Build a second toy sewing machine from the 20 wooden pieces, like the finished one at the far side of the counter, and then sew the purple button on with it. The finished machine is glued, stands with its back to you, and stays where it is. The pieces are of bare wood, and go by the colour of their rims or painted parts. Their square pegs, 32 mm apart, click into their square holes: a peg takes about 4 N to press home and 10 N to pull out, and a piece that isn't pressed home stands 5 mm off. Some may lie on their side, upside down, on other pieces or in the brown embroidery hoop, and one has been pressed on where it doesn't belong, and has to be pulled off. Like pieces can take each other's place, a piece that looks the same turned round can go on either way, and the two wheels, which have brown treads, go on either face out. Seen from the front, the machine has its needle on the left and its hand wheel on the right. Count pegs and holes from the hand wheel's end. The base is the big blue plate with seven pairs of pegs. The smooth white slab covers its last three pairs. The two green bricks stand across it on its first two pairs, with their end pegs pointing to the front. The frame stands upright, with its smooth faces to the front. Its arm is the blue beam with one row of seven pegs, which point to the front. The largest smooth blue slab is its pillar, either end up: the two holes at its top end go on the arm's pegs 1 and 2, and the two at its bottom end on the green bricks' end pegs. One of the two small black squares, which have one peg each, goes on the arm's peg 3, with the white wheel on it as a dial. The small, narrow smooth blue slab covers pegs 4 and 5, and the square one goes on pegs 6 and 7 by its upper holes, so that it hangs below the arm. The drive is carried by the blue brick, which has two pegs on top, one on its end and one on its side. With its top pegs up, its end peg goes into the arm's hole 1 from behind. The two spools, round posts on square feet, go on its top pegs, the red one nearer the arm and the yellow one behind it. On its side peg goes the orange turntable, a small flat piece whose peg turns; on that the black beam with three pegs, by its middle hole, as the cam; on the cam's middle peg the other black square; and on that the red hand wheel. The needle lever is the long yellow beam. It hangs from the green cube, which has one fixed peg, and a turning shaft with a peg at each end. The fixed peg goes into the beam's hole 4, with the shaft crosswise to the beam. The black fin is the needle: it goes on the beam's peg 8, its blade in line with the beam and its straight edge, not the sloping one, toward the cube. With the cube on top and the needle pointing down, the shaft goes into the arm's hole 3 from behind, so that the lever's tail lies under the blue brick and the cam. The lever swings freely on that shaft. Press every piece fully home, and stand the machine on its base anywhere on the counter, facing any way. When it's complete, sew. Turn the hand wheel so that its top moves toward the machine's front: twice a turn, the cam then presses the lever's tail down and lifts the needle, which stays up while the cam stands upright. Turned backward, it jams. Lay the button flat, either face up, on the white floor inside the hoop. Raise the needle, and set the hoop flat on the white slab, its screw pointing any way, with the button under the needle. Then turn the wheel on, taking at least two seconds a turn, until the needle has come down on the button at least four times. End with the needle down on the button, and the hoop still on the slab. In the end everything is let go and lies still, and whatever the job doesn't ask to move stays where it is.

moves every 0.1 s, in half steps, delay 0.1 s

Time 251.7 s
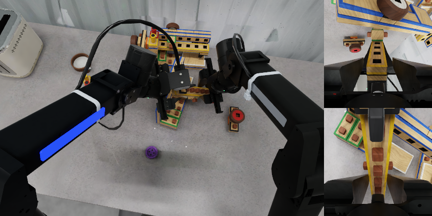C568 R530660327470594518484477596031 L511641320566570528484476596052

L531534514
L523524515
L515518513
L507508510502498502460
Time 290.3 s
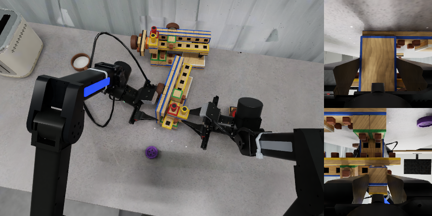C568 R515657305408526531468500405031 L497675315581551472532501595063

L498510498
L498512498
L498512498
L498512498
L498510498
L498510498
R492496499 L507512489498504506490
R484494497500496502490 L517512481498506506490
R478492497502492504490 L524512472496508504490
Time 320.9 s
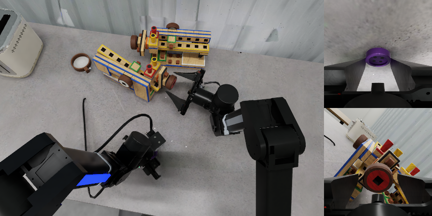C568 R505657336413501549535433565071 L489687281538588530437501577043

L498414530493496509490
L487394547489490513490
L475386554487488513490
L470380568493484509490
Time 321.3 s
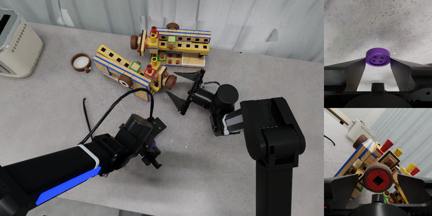C568 R505657336413501549535433565071 L488670288531591527432501574043

L469382574496482506490
L467390582500478502490
L464392593504476498490
L459402601508474495490
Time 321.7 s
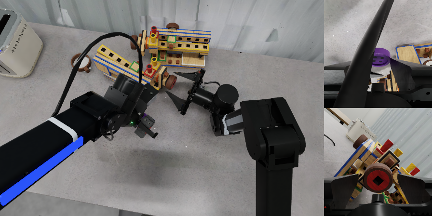C568 R505657336413501549535433565071 L482649304524593529423500564043

L457410605510474493490
L451420611514474493490
L448426616516474493490
L440438620518472493490
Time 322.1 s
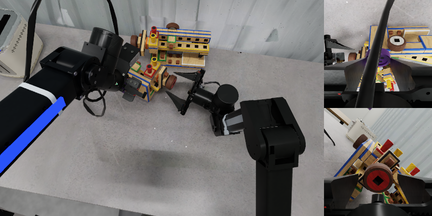C568 R505657336413501549535433565071 L472634324520590538413499549043

L436446622520472493490
L426460623520472493490
L422466621522472493490
L414482620522472493490
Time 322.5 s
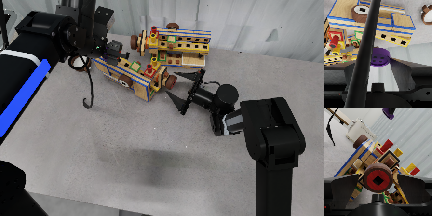C568 R505657336413501549535433565071 L456626348513585550404498529043

L412490618522474495490
L407506612520474495490
L405518607520474497490
L404538597518476497490
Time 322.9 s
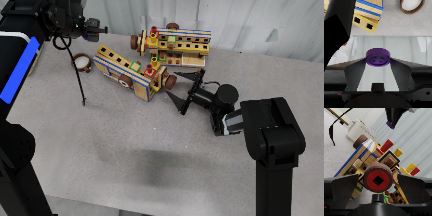C568 R505657336413501549535433565071 L440629365506581558401499513043

L404552591516478497490
L411574574510480497490
L420588563508480497490
L441602544502484498490
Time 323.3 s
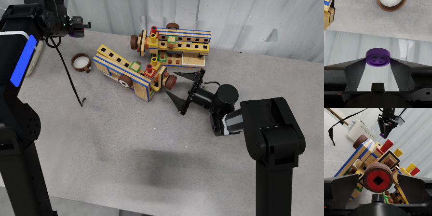C568 R505657336413501549535433565071 L421643379498579561400500497043

L454610531498486498490
L473606514494492498490
L486600503494494498490
L500584496494496498490
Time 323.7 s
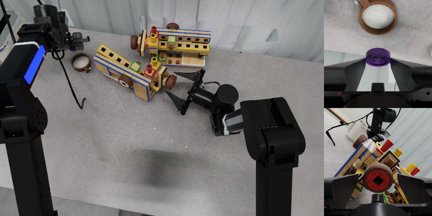C568 R505657336413501549535433565071 L413666380494584555401500489043

L508574495494498498490
L508558499
L508548505502500500490
L507532514
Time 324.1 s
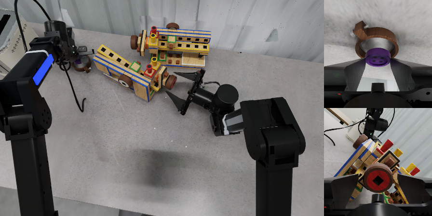C568 R505657336413501549535433565071 L413681376494587548401501487043

L505520516506502502490
L505506516506502502490
L505498516506502502490
L505494516506502502490
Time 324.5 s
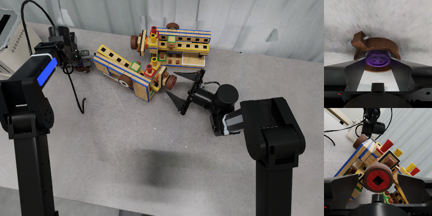C568 R505657336413501549535433565071 L413686376494588548401500487043

L505494516506502500490
L505494514506502500490
L505494512506502500490
L505496510
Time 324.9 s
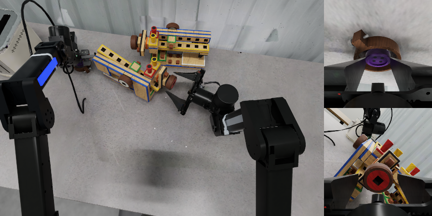C568 R505657336413501549535433565071 L413685377494587548401500487043

L502498506
L502498504
hold
hold
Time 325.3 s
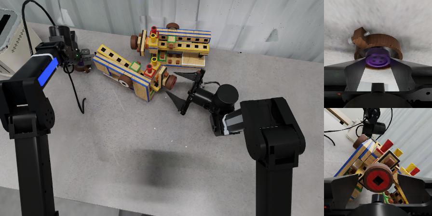C568 R505657336413501549535433565071 L413685378494586550401500487043

L500500500500500500514
L498502498500500500507
L497486490500500500507
L499468480
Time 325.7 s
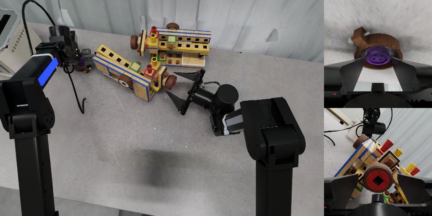C568 R505657336413501549535433565071 L413686377494587550401500487051

L499418482502498500506
L495380490508496501506
L498356496510494501515
L498350496510492499512
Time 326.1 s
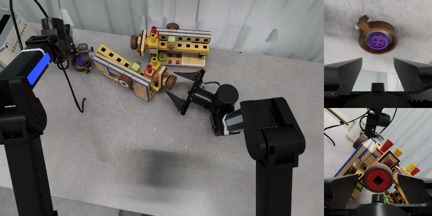C568 R505657336413501549535433565071 L414670375494585552401500487059

L501352488508486499518
L505350482506480500512
L515384479506456496517
L520422477503436492511
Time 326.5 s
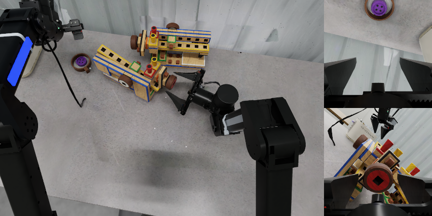C568 R505657336413501549535433565071 L414642375489581558402502478081

L513528487495438492509
L502612498489450493500
L488666497484464495500
L482664493486472499500
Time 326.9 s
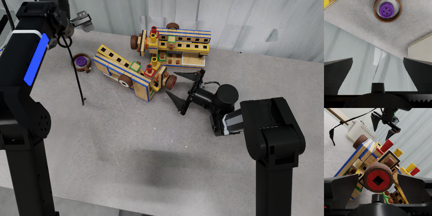C568 R505657336413501549535433565071 L419649374475583550414505449091

L482630495492482501500
L484614495494486502500
L486584497496492502500
L484556501498494502500
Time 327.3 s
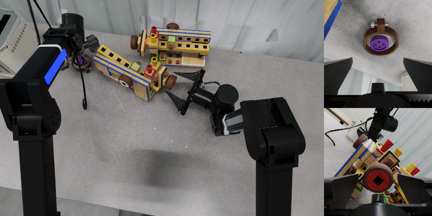C568 R505657336413501549535433565071 L417674373472587541419501441092

L484522503
L488504503
L490498501
L494500498
